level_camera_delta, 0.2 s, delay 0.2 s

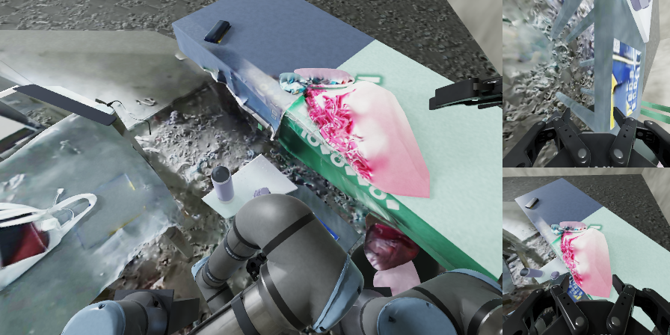R 369 324 301, -2 87 50, 100 1 2, 87. L 138 929 84, 46 79 41, 59 -62 52, 87. Camera 917, 0 89 46, 100 0 0

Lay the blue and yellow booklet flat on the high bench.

R500500500500500500501 L510476509523500474499
